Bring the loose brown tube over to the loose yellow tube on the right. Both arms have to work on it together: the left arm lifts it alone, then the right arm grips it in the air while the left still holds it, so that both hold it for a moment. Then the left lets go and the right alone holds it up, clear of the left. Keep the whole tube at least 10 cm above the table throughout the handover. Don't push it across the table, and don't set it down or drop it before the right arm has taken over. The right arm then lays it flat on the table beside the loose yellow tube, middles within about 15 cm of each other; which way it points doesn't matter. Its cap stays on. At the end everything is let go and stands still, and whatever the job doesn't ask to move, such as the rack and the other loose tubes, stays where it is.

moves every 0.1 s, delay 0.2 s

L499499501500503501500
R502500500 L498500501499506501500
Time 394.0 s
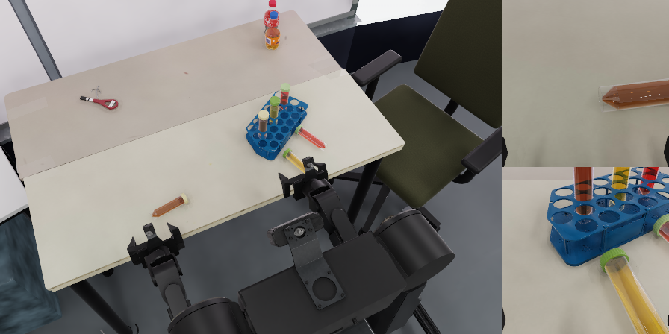C556 R533781439458533585590501544100e595781335 L429785387460537584590500544099e471781274

R502500500 L495499503498513502492
L491498505498518503492
L485496506497522506487
L486497508496525506492
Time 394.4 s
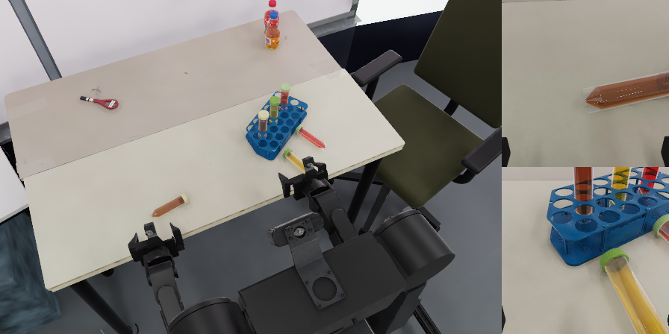C556 R533781439458533585590501544100e595781335 L430784389472537589596500530093e465779273

L484498508496526507487
L485499508496526506492
L485501507495526505487
L484502508495526506492
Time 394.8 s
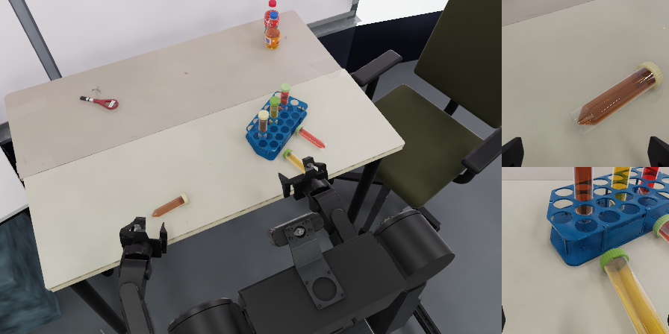C556 R533781439458533585590501544100e595781335 L428781392505537593599509492076e441769273

L482502509495525506489
L482502509495524505494
L483504509494525505495
L483506510494524506500
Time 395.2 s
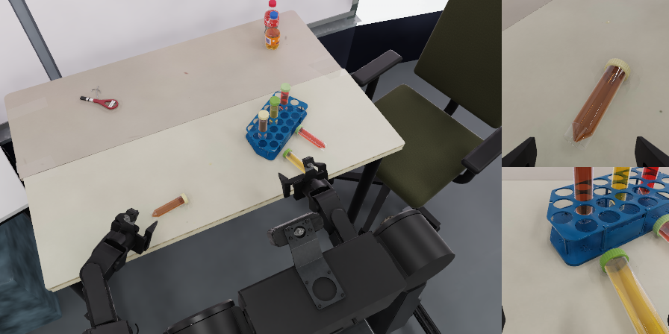C556 R533781439458533585590501544100e595781335 L427778396539540583586515452060e421756283

L485506511495520504500
L488505509496518503500
L493508504496513503500
L496507503496508502500
